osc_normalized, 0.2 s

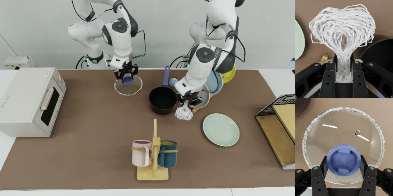R 366 -135 139, 2 2 -100, 34 -94 -1, 58. L 559 182 144, 0 -3 -100, -31 -95 2, 24. Camera 1043 -39 889, -58 2 -81, 2 100 1

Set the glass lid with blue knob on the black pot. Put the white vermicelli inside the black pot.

[-0.003, -0.003, -0.002, -0.006, 0.002, -0.002, 0.59, -0.226, -0.249, -0.037, 0.004, 0.000, -0.034, 0.99]
